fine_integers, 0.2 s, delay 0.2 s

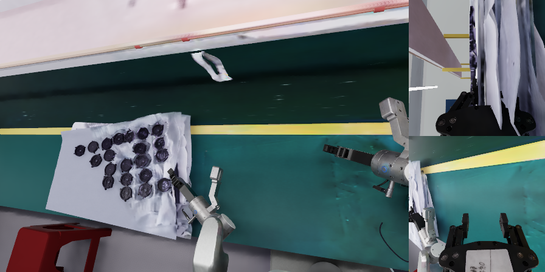R 378 -27 193, 38 59 -71, 0 -77 -64, 46. L 311 486 102, 65 76 -1, 0 -2 -100, 11. Camera 157 -7 945, 30 40 -87, 14 -91 -38
37780,-2657,19309,-24077,1752,-4769,4639,31075,48600,10186,-15186,5464,-5666,1069

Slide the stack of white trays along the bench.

37783,-2660,19308,-24085,1755,-4771,4558,31465,45177,9573,-15433,5611,-5892,0
